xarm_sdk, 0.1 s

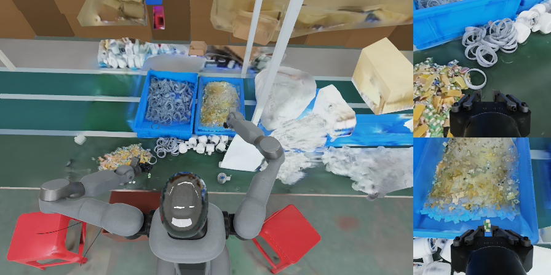R 742 -226 118, 44 1 -90, 4 -100 0, 15. L 466 297 47, 56 -26 -79, -42 -91 0, 25. Camera -185 -48 1427, 54 -2 -84, 1 -100 2
right.set_servo_cartesian([741.6, -225.7, 118.5, 179.9, -26.0, 2.2])
right.set_gripper_position(122)
left.set_servo_cartesian([466.2, 297.1, 47.1, 180.0, -38.0, -24.9])
left.set_gripper_position(208)

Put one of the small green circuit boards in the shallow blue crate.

right.set_servo_cartesian([745.4, -225.3, 111.0, 180.1, -25.7, 1.6])
right.set_gripper_position(0)
left.set_servo_cartesian([471.3, 296.1, 44.6, 180.2, -38.0, -24.9])
left.set_gripper_position(219)
